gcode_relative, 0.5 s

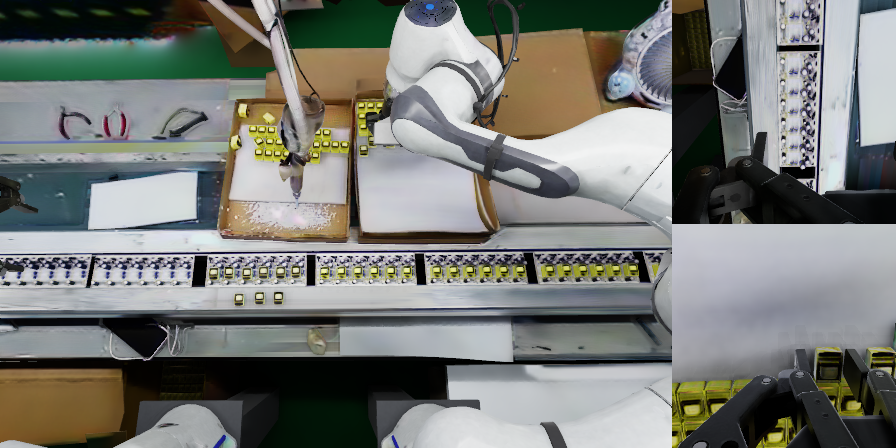R 609 -177 27, -1 -1 -100, 2 100 -1, 31. L 338 433 201, 0 0 -100, 100 0 0, 88. Camera 191 -54 762, 29 1 -96, 0 -100 -1

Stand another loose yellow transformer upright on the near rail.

T1 G91 G1 X0.2 Y0.6 Z-0.1
T2 G91 G1 X0.0 Y0.0 Z0.0 A0.0 B0.0 C0.0 S88.4
